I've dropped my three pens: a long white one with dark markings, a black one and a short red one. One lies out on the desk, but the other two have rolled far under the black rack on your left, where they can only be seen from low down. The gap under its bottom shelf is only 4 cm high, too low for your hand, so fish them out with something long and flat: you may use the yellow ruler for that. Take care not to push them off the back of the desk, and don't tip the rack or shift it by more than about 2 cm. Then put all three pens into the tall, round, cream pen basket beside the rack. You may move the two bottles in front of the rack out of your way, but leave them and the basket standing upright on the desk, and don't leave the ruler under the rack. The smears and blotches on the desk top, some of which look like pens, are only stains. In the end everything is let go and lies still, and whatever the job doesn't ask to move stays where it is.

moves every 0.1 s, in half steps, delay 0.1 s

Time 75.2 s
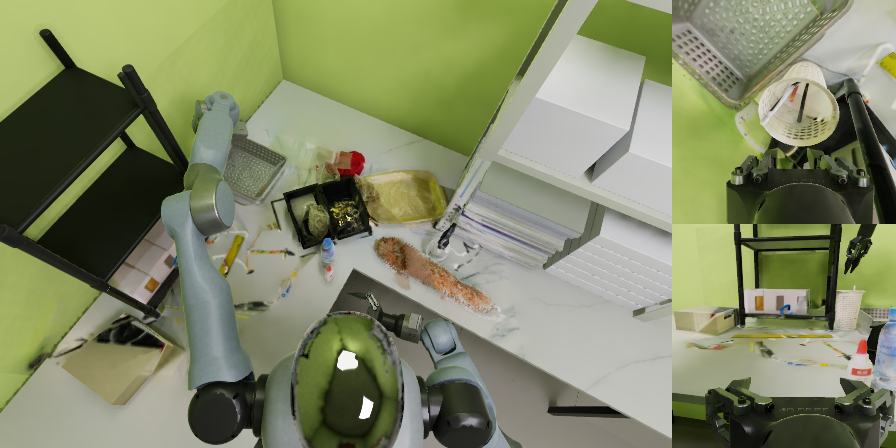C564 R505786321407521529529500596103e602750215 L391748417452588497532514406038e434656333

L506482498500500500505
L500492500
hold
L499504498
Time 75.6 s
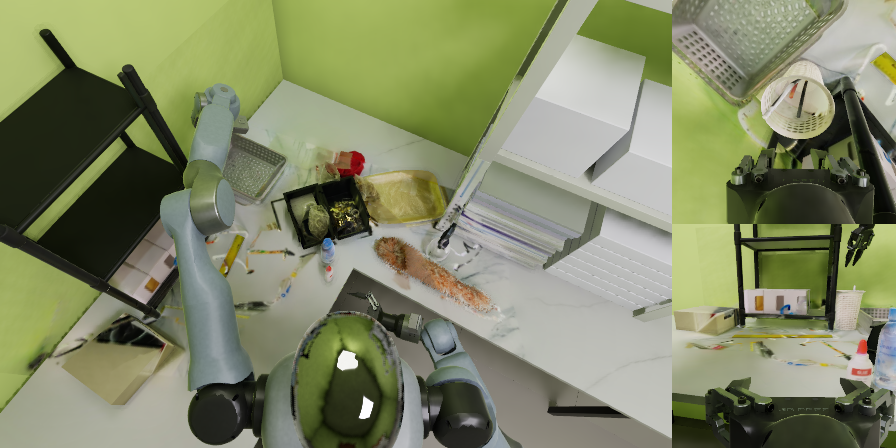C564 R505786321407521529529500596103e602750215 L393744416452588497532514406045e435653332

hold
hold
hold
hold
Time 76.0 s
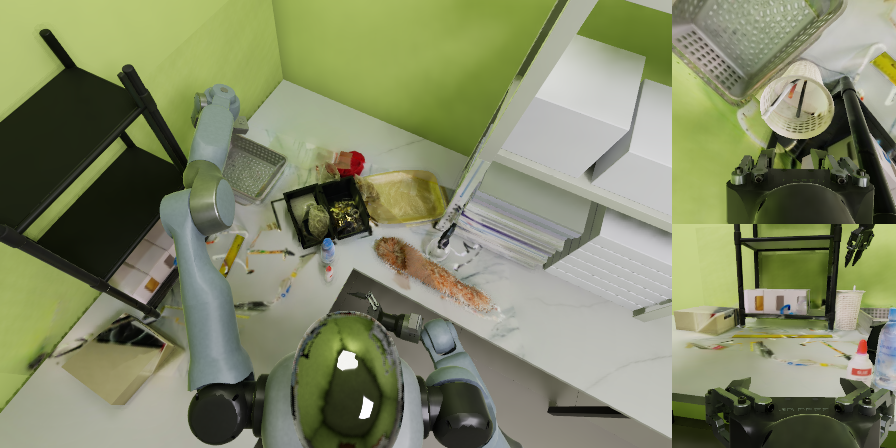C564 R505786321407521529529500596103e602750215 L393744416452588497532514406045e435654332

hold
hold
hold
hold
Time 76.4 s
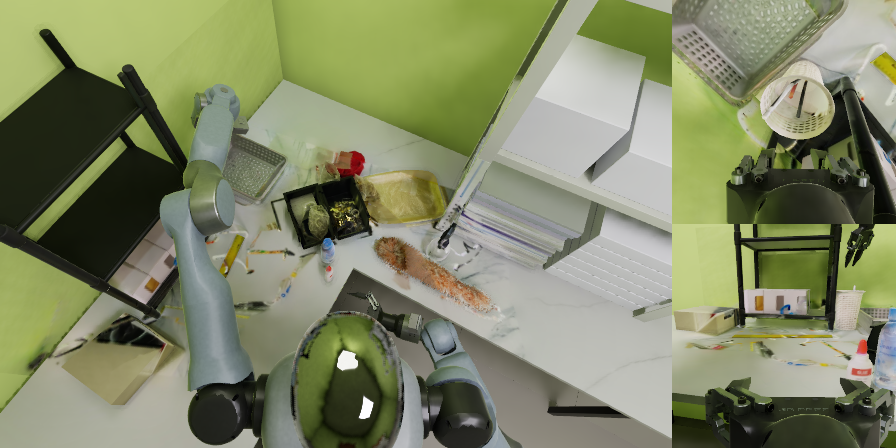C564 R505786321407521529529500596103e602750215 L393744416452588497532514406045e435654332

hold
hold
hold
hold
